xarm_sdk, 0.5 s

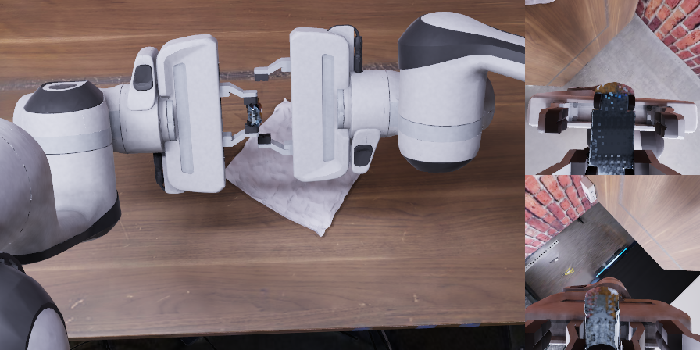R 526 19 285, 4 100 -5, -69 -1 -73, 76. L 509 39 303, 1 -100 0, 71 1 70, 29. Camera 81 42 1048, 42 -2 -91, -5 -100 0
right.set_servo_cartesian([526.5, 18.9, 285.4, -94.0, 43.2, -4.8])
right.set_gripper_position(827)
left.set_servo_cartesian([508.8, 38.8, 302.5, 89.8, 45.3, 0.2])
left.set_gripper_position(311)

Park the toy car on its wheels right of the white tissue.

right.set_servo_cartesian([530.5, 22.9, 282.7, -94.6, 42.7, -5.7])
right.set_gripper_position(839)
left.set_servo_cartesian([508.8, 38.7, 302.7, 89.8, 45.3, 0.1])
left.set_gripper_position(251)
